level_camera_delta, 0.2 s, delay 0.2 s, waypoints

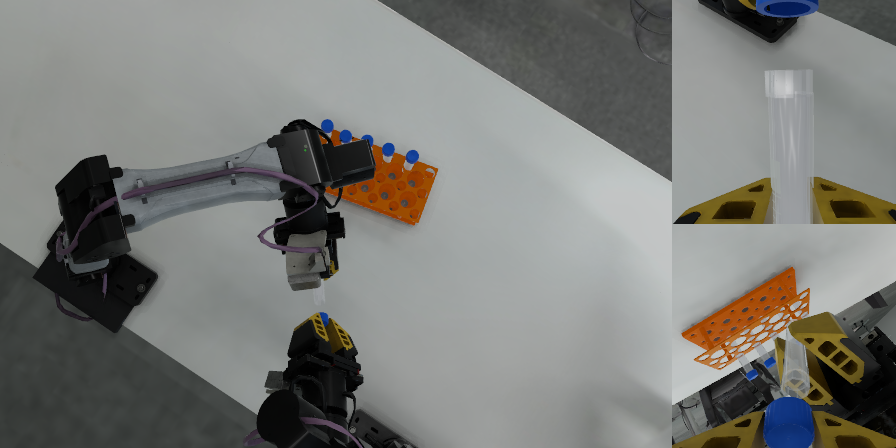R -19 762 -73, -4 61 79, -77 -53 37, 20. L -26 814 -1, 14 60 -79, -99 6 -13, 13. Camera 971, 0 100 9, 100 0 0

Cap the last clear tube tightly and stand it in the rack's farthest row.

R500502507500501501488 L500499500500501500487
